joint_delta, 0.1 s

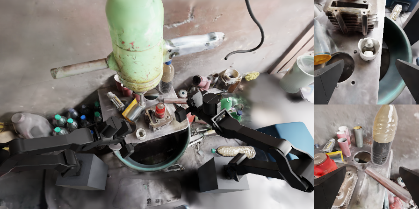R joints 38 70 31 15 0 0, 294 -123 156, 71 58 -40, 63 -78 0, 86. L joints -60 63 24 -8 0 0, 143 109 60, 33 -59 -74, -87 -49 1, 86. Camera -126 1 835, 50 -1 -87, 2 -100 2

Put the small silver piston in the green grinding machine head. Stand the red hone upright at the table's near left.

R572500418617503502500
